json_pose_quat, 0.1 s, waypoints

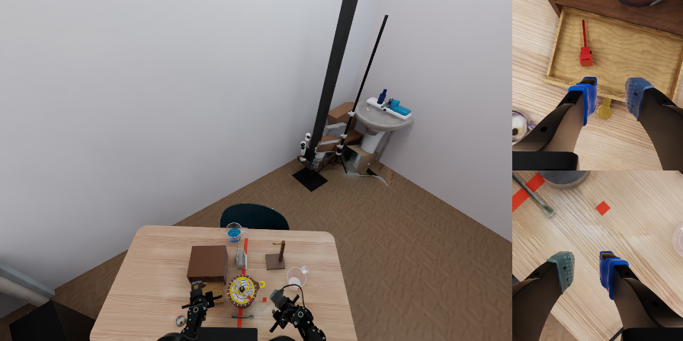R 194 -158 145, 35 35 -87, 73 -69 2, 24. L 254 167 79, 52 15 -84, 28 -96 0, 26. Camera -54 -70 1204, 71 1 -71, 2 -100 1
{"right": {"position": [0.194, -0.158, 0.145], "rotation": [0.095, -0.886, -0.385, -0.239], "gripper": 0.024}, "left": {"position": [0.254, 0.167, 0.079], "rotation": [0.039, -0.951, -0.134, -0.277], "gripper": 0.026}}

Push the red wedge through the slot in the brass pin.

{"right": {"rotation": [0.096, -0.887, -0.384, -0.238], "gripper": 0.025}, "left": {"position": [0.257, 0.178, 0.069], "rotation": [0.046, -0.947, -0.160, -0.276]}}
